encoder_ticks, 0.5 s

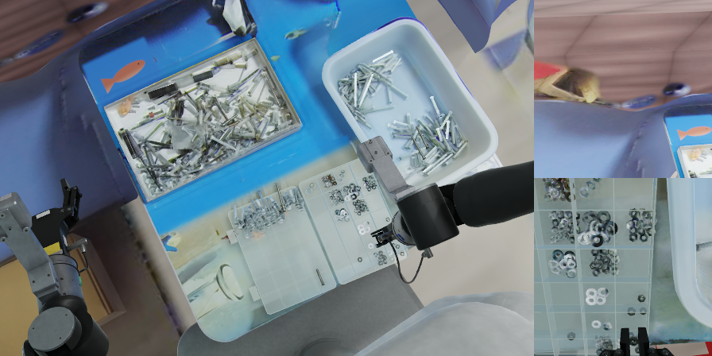R joints 16 46 -85 -89 109 8 -47, 155 -208 34, 0 0 -100, -19 -98 0, 7. L joints 9 15 9 -85 -13 17 -2, 479 230 195, 82 -12 -56, -15 -99 0, 70. Camera 164 38 1228, 15 -10 -98, -54 -84 0
2233,2576,1076,1034,3287,2138,1514,7,2151,2214,2154,1086,1904,2244,2027,70

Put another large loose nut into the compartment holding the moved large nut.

2228,2544,1072,1035,3285,2119,1488,1,2151,2214,2154,1086,1904,2244,2027,70
